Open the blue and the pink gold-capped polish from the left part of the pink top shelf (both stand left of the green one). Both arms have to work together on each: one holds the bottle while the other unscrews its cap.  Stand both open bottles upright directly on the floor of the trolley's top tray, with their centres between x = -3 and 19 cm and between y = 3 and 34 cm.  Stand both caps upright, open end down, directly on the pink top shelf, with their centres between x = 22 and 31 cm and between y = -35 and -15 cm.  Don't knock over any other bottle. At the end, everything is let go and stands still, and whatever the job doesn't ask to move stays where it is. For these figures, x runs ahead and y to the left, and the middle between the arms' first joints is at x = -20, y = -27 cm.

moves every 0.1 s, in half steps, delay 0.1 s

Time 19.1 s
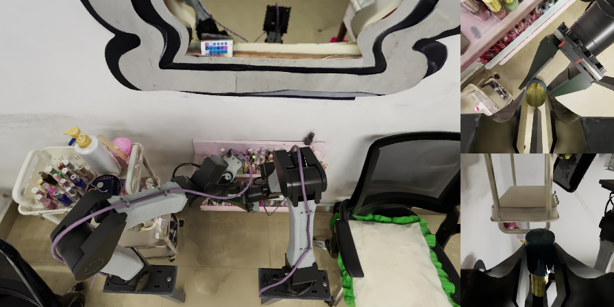C556 R490710344406533496504499400027 L495698345543574553576502436020

R502506502 L494500506502434494490
R502506502 L496500506502434496490
R504506504 L497498508502434498490
R504504504 L497502508500434498490
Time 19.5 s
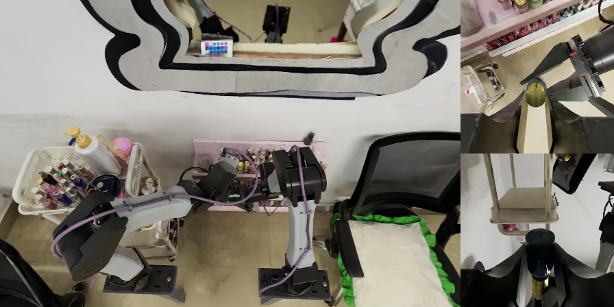C556 R490712344406535496504500400027 L494696345526571565592502461020

R500494500 L496514504498436500490
R498490496500498506490 L494520500496436500490
R498488496500498506490 L492520497498436502490
R496488496500498506490 L492520497498434502490
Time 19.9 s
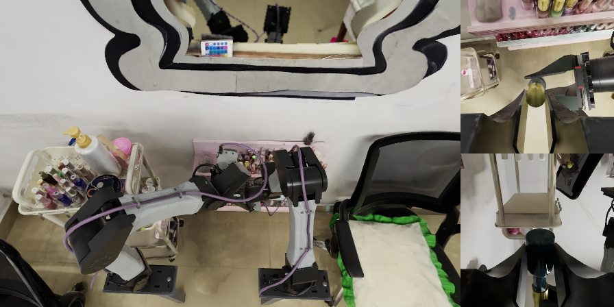C556 R491713345407537498502499400027 L495693346507571570599501489020

R498490496500498506490 L492522497500452500490
R498490498500498506490 L494524498500470500490
R498490498502498506490 L496526496500484500490
R498490498 L496524498500490504490
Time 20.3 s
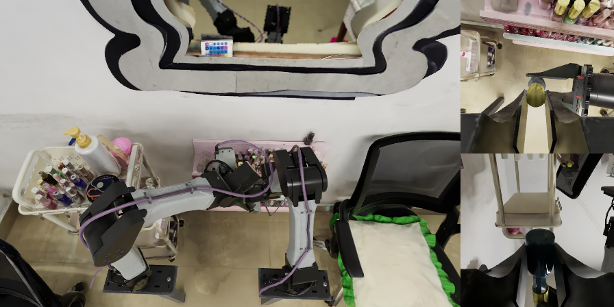C556 R491712345407537497502499400027 L495692346493571570599499510020

R498492498 L496526498500494506490
R498496500 L496524498499496508490
L496522498499498508490
L496516500500498506490
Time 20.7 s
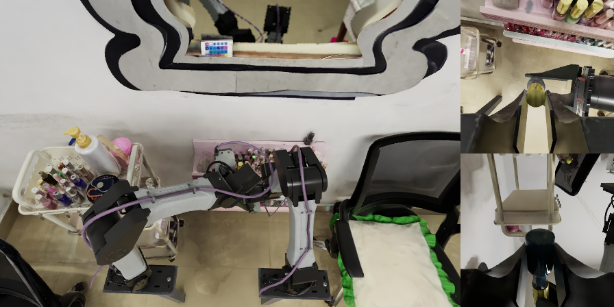C556 R491712344406535497503498400027 L495694346491571570599499513020

L496508500
L496504502
L496502500
L496502500
